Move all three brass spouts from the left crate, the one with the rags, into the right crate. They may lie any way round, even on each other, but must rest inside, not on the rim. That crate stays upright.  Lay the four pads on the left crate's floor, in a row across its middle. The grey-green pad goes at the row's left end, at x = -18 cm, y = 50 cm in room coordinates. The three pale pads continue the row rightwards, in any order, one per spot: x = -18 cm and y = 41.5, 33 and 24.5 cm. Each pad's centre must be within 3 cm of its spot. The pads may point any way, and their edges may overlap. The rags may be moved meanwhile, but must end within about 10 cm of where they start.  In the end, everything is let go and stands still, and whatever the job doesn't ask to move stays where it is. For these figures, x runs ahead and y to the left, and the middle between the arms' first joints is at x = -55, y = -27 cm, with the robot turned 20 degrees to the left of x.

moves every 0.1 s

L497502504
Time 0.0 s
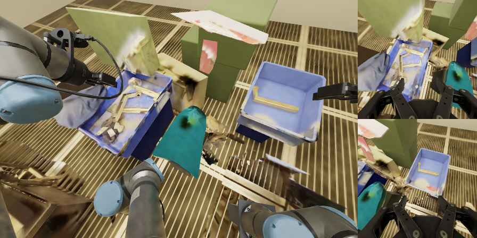C560 R602586312509587548598500482087 L421588343507588548599502483088

L488510513498499500500
L475521527495498500500
L463536541493496500500
L455549552491495500500
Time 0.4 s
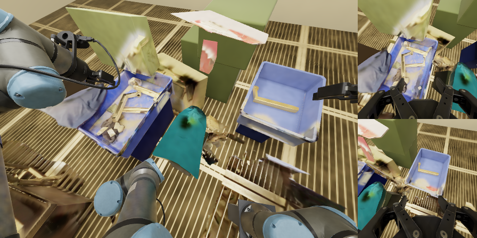C560 R602586312509587548598500482087 L412596354505590542599501486088

L450563557490495500500
L448577559489495501500
L449588557489495501500
L453597552488494502500
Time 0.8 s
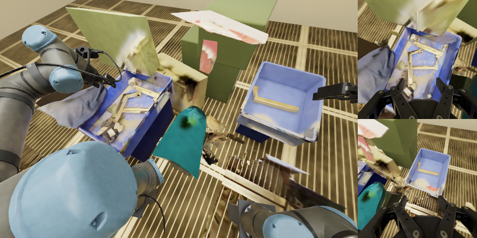C560 R602586312509587548598500482087 L393624374502595530600501493088

L459603544488494501500
L466601536489495502500
L474594527491496502500
L481582519492497502500
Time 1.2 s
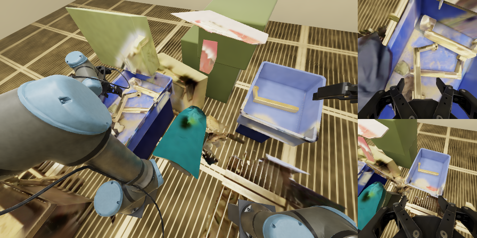C560 R602586312509587548598500482087 L381660387498599517600502499088

L487564512494497502500
L493541506496498501500
L497517503
L499505501
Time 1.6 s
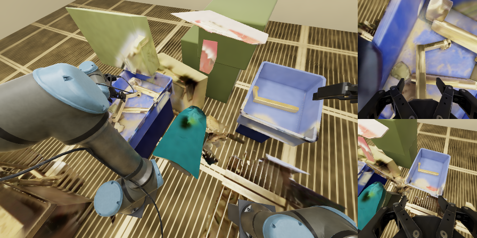C560 R602586312509587548598500482087 L379674389496599512600504501088

hold
hold
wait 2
L500505501500500500478
L501509502500500500478
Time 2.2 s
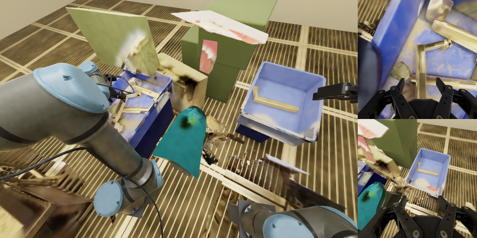C560 R602586312509587548598500482087 L379675389496599512600504501079

L501513503500500500480
L502513503
L502514503
L502513502
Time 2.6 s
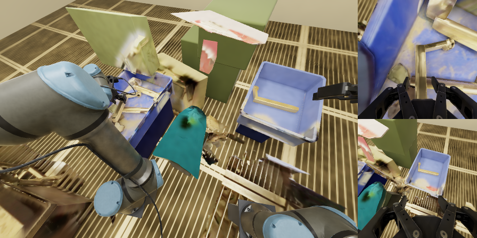C560 R602586312509587548598500482087 L379679391496599513600504501067

L502513502
L501512502
L501509502
L501508501
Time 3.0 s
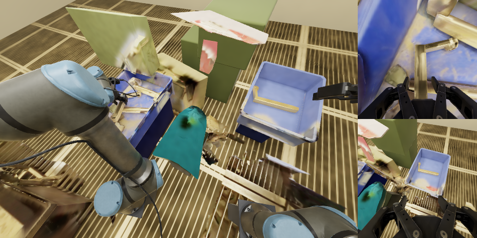C560 R602586312509587548598500482087 L379683391496599512600504501067

L501508501
L501509502
L501506501
L501503500
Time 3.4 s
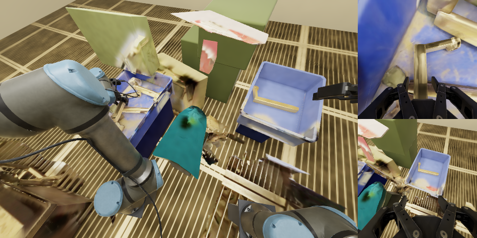C560 R602586312509587548598500482087 L379686392496599512600504501067

hold
hold
L501500500500500500460
L501500500500500500460
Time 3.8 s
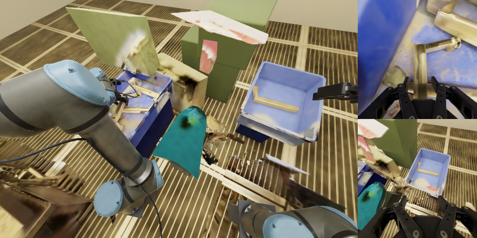C560 R602586312509587548598500482087 L380686392496599512600504501057

L501500500500500500460
L500500500500500500460
L500500500500500500468
L500500500500500500471
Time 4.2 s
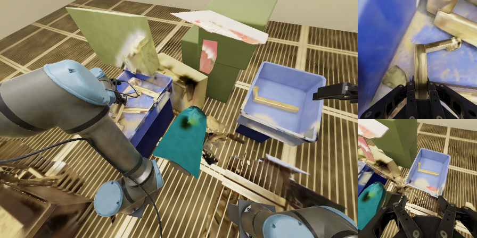C560 R602586312509587548598500482087 L380686392496599512600504501030

L500500500500500500471
L500500500500500500471
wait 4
L500494500
L500488499
L500488500
L499485501
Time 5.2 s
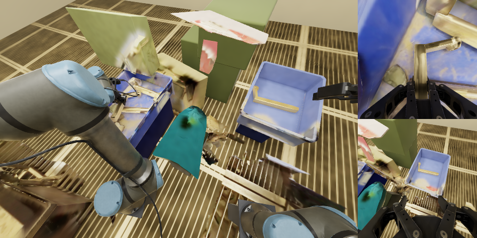C560 R602586312509587548598500482087 L380683391497599512600503501030

L499484501
L499485501
L498491502
L499497502
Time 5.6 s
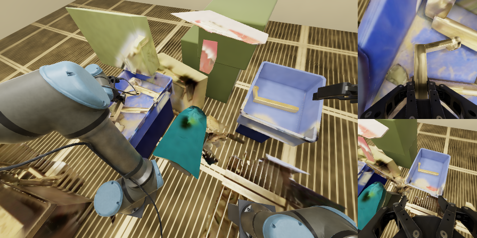C560 R602586312509587548598500482087 L380680391497599512600503501030

L499497502
L499497502
L498497502
L499498502
L499498501
hold
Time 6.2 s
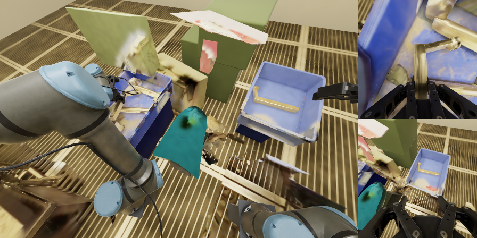C560 R602586312509587548598500482087 L380679392496599512600504501030

hold
hold
hold
L507491497500501500490
L524469491500503499490
